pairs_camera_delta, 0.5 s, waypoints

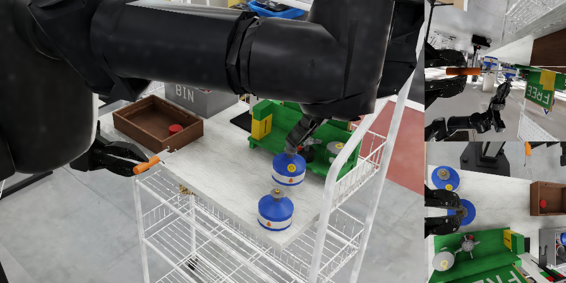R 169 6 952, -28 57 78, 71 -43 56, 9. L -146 48 971, 95 21 -24, 9 -90 -43, 17. Camera 720, 0 -82 -57

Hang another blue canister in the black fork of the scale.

R: position x=-114 y=-100 z=+58 rotation rx=+12.7 ry=+24.3 rz=+19.0 grip=-9 | L: position x=+0 y=+0 z=+0 grip=-17
